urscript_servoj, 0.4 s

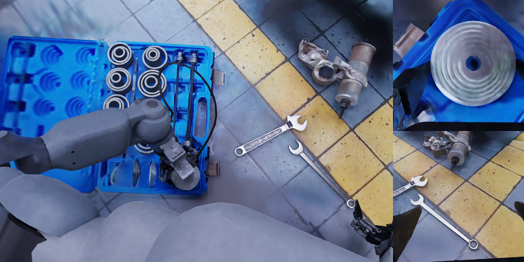R joints -121 49 44 114 32 -3 -7, 300 -341 236, 78 20 -59, 26 -97 2, 101. L joints 59 -45 19 -93 28 0 61, 195 136 59, -21 -37 -91, -88 47 1, 86. Camera 94 58 1203, 20 9 -98, 39 -92 0
servoj([-2.1092, 0.8618, 0.7602, 1.9901, 0.5567, -0.0498, -0.1158]) # right
rq_move(0) # right
servoj([1.0307, -0.7902, 0.3284, -1.6292, 0.4855, -0.0046, 1.0709]) # left
rq_move(39) # left

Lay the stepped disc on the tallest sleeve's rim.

servoj([1.0537, -0.6232, 0.2435, -1.8299, 0.3774, 0.0338, 1.1367]) # left
rq_move(143) # left
